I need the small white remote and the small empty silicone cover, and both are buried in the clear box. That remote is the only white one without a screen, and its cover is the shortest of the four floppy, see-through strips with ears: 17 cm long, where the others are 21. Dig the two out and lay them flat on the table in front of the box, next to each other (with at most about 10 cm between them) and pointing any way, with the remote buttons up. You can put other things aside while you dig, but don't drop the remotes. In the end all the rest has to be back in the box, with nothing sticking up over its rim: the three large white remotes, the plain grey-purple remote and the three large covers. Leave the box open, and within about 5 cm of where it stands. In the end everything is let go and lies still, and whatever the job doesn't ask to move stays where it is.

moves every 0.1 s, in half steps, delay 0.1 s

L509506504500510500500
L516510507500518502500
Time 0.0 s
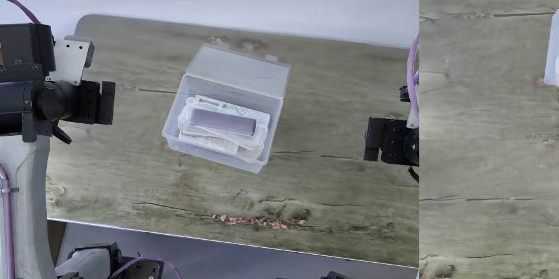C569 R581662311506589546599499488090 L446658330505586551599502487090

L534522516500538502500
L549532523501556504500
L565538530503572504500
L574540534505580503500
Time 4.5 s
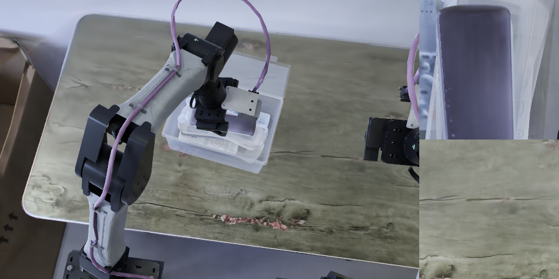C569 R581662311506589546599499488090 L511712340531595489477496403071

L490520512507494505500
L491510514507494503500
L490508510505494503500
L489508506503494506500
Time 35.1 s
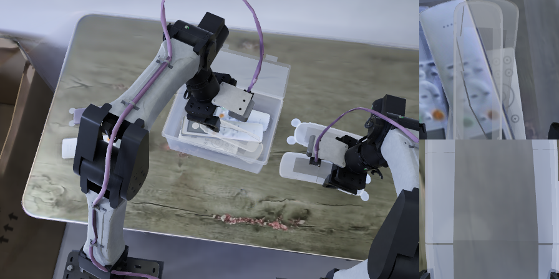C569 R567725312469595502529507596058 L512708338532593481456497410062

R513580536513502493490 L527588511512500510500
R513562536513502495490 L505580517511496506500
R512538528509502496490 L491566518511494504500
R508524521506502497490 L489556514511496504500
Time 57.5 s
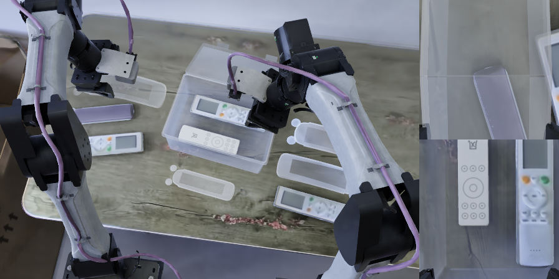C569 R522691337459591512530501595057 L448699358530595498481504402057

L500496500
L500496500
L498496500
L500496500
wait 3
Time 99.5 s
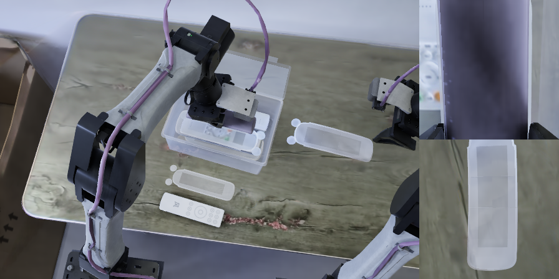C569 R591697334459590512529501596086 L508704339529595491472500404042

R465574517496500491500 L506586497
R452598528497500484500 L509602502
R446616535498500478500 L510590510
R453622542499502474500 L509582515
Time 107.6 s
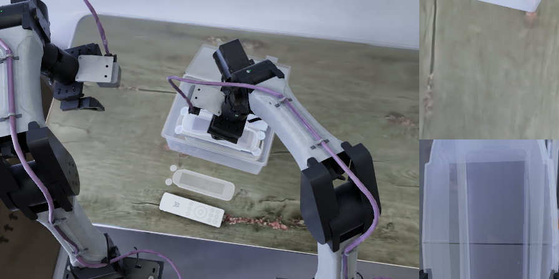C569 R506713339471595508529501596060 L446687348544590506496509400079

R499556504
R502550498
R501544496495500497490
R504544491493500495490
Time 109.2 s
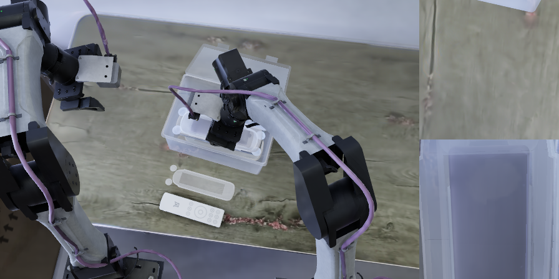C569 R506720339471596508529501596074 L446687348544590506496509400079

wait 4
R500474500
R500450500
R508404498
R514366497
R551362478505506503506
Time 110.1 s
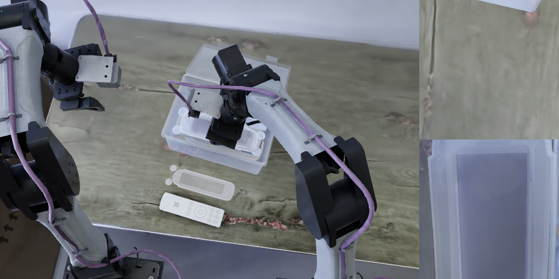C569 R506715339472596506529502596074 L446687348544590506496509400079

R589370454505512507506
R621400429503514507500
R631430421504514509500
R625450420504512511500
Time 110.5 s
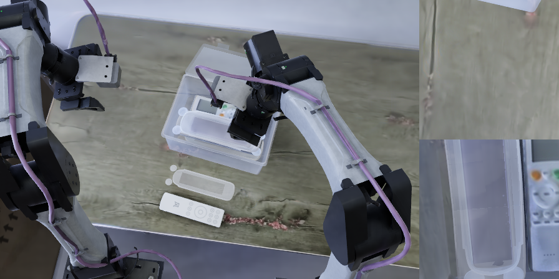C569 R520698335471595512538500593080 L446687348544590506496509400079

R620456426504510511500
R617452430507508513500
R615452431509508513500
R604456429509506513500
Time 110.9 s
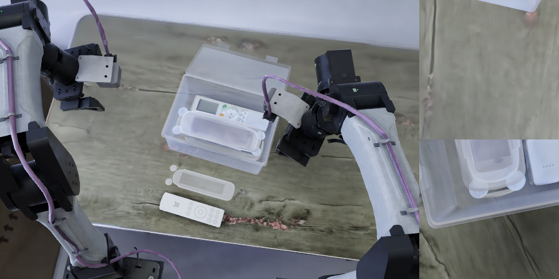C569 R546692323469593518550500586080 L446687348544590506496509400079

R594460429507502513500
R564468443506498511500
R542474453504494509500
R510482467503490507500
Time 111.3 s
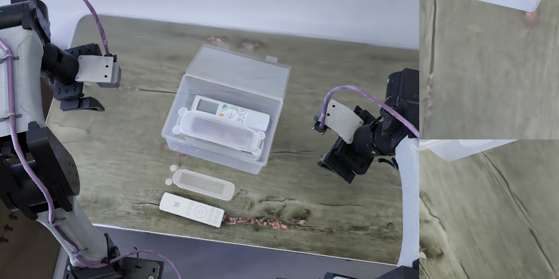C569 R563688315467592523557500582080 L446687348544590506496509400079

R493484477503490506500
R487484484503490506500
R489484488503494506500
R490486490503496506500
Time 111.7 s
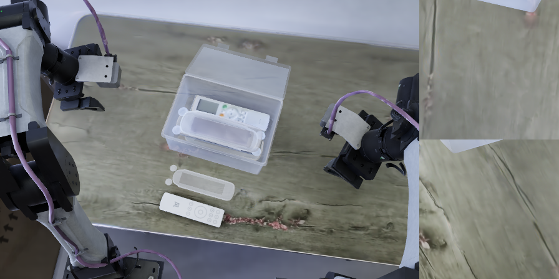C569 R563688313465591521554501584080 L446687348544590506496509400079

R490486492503498504500
R493486493
R495490495
R498494498
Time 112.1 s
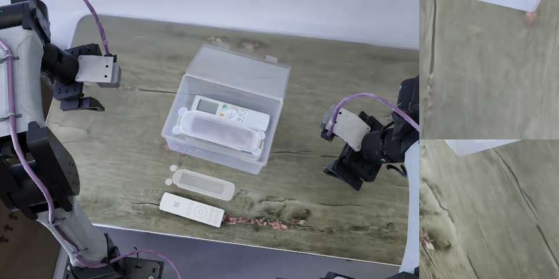C569 R562686312464591522553501585080 L446687348544590506496509400079

hold
hold
hold
hold
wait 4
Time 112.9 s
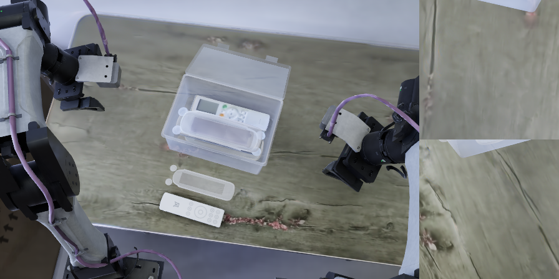C569 R562686312463590522553501585080 L446687348544590506496509400079

hold
hold
hold
hold
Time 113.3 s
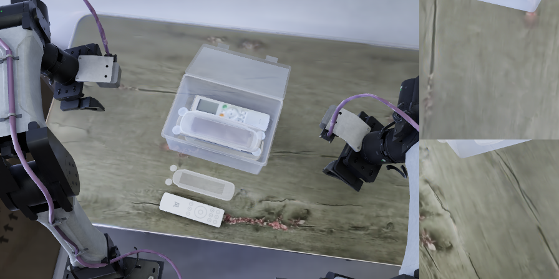C569 R562686312463590522553501585080 L446687348544590506496509400079

hold
hold
hold
hold
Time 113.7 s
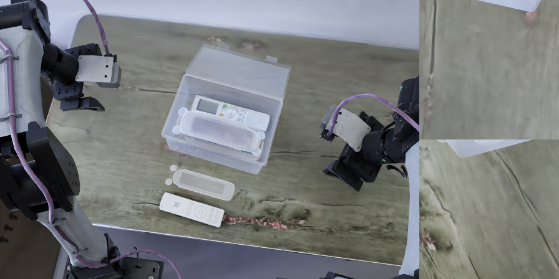C569 R562686312463590522553501585080 L446687348544590506496509400079

hold
hold
hold
hold
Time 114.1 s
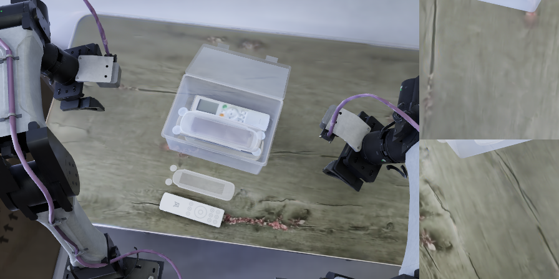C569 R562686312463590522553501585080 L446687348544590506496509400079

done
